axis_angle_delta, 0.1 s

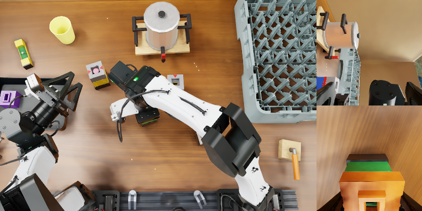R 278 72 76, 2 4 -100, 95 31 3, 52. L 319 256 224, 78 -62 0, 0 1 100, 71. Camera 33 24 898, 30 0 -95, -1 -100 -1

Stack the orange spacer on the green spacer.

right position: -0.1 -0.6 0.2; rotation: 0.88 0.43 0.20 1.3; gripper: 4.1
left position: 0.0 0.0 0.0; gripper: 7.2
